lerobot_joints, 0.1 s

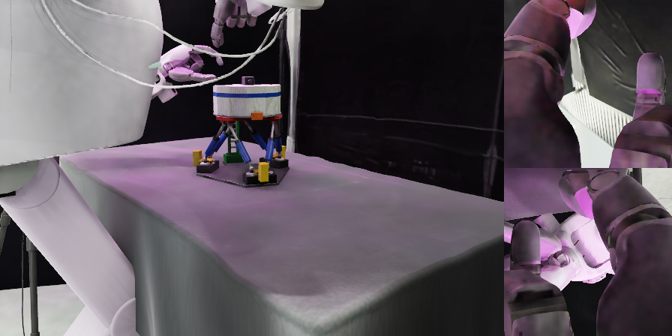R joints 83 -55 23 123 -92 33 1, 342 -10 325, -5 31 -95, -71 -68 -18, 25, tips -49 -80 195, -46 -111 194, -27 -78 95, -8 -80 90, 11 -87 79. L joints 5 -58 66 116 -126 -40 -6, 440 161 260, 69 -62 -37, 62 25 74, 37, tips -52 72 195, -52 121 195, -30 81 94, -8 84 90, 10 90 79. Camera -225 -891 267, 58 78 -22, 80 -60 0
{"right_j1.pos": 82.6, "right_j2.pos": -54.9, "right_j3.pos": 23.0, "right_j4.pos": 122.7, "right_j5.pos": -92.4, "right_j6.pos": 33.4, "right_j7.pos": 1.4, "right_grip.pos": 26, "right_thumb_x.pos": -49.2, "right_thumb_y.pos": -80.2, "right_thumb_z.pos": 195.0, "right_index_x.pos": -46.4, "right_index_y.pos": -110.9, "right_index_z.pos": 193.9, "right_middle_x.pos": -26.8, "right_middle_y.pos": -78.5, "right_middle_z.pos": 95.3, "right_ring_x.pos": -7.6, "right_ring_y.pos": -80.4, "right_ring_z.pos": 89.6, "right_little_x.pos": 11.1, "right_little_y.pos": -87.3, "right_little_z.pos": 79.4, "left_j1.pos": 5.0, "left_j2.pos": -58.1, "left_j3.pos": 66.3, "left_j4.pos": 115.8, "left_j5.pos": -126.5, "left_j6.pos": -40.3, "left_j7.pos": -5.6, "left_grip.pos": 39, "left_thumb_x.pos": -52.4, "left_thumb_y.pos": 71.8, "left_thumb_z.pos": 194.6, "left_index_x.pos": -52.0, "left_index_y.pos": 121.1, "left_index_z.pos": 195.2, "left_middle_x.pos": -29.5, "left_middle_y.pos": 81.1, "left_middle_z.pos": 93.9, "left_ring_x.pos": -7.7, "left_ring_y.pos": 83.8, "left_ring_z.pos": 90.0, "left_little_x.pos": 9.9, "left_little_y.pos": 89.6, "left_little_z.pos": 79.0}

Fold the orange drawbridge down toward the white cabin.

{"done": true}
